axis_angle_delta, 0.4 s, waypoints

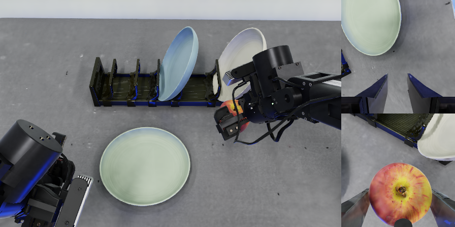R 401 -142 91, 47 29 -83, 52 -85 0, 69. L 196 171 141, 46 -15 -87, -82 29 -49, 24. Camera -40 -10 630, 64 1 -77, 2 -100 0

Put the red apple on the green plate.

right position: -5.8 12.8 -0.1; rotation: 0.01 -0.15 -0.99 0.2; gripper: 5.2
left position: -0.1 0.0 0.0; rotation: -0.49 0.44 -0.75 0.3; gripper: 2.5
